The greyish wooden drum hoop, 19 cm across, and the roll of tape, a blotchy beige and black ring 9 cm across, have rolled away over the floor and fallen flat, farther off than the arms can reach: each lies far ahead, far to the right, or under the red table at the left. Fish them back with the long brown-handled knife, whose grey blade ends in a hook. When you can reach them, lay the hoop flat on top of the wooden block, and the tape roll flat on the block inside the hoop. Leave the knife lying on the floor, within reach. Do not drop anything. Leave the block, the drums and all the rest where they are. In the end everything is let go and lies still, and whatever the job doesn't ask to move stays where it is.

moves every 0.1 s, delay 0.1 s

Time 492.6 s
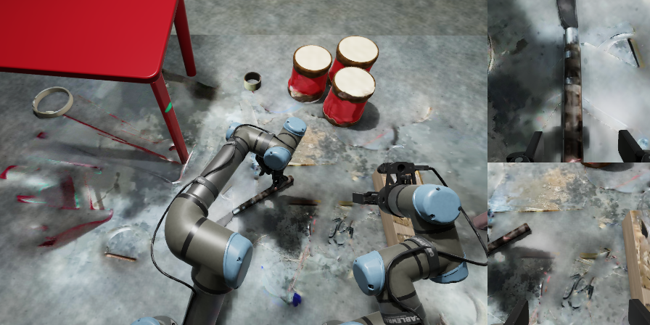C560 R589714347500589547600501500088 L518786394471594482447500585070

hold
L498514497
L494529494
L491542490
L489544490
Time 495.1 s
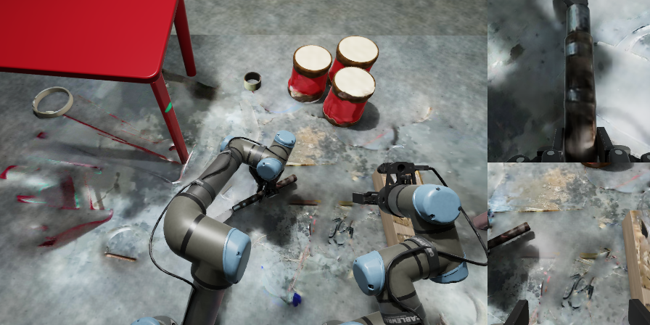C560 R589714347500589547600501500088 L515802387473593474455512589032

L531481490489531493490
L525487491489532494490
L520487493489532495490
L512488497488531497490
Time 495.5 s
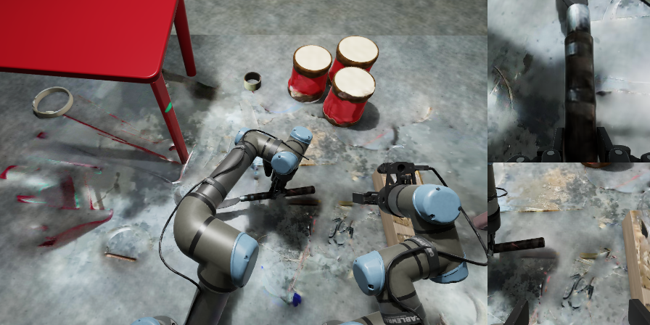C560 R589714347500589547600501500088 L525794383470591471494528596032

L508488499488532498490
L500489503487532499490
L496489506487532500490
L489488512488532503490
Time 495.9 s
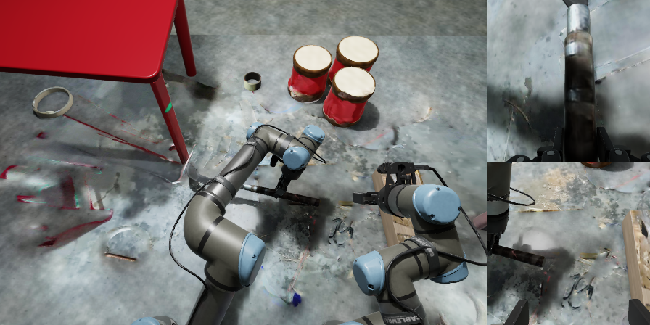C560 R589714347500589547600501500088 L527790383460587471532542585032

L485487515489532505490
L477486522489532507490
L473485526489531508490
L467484535490531510490
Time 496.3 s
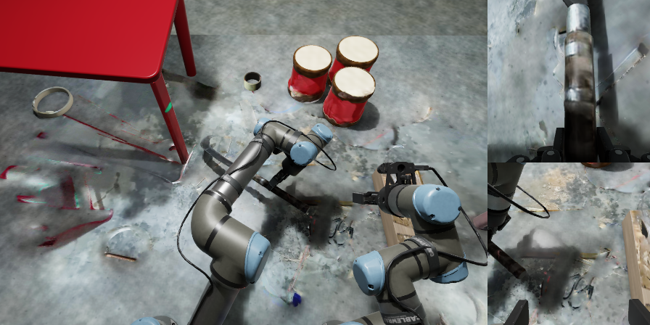C560 R589714347500589547600501500088 L522785388447581477556554563032

L463483540491531511490
L457481549493531512490
L454479554494530513490
L453477559496528513490
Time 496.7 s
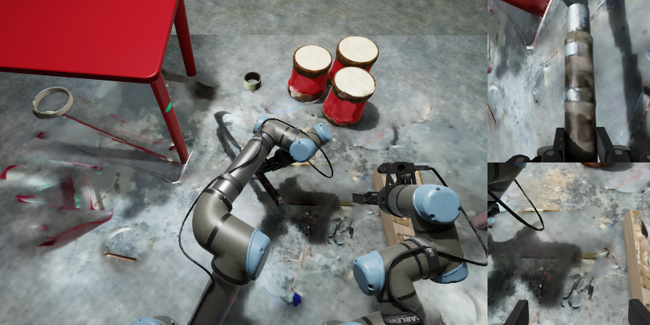C560 R589714347500589547600501500088 L507779405428570496566570527032

L454476560497526513490
L457477560498523512490
L459477560498521512490
L464478560497519512490
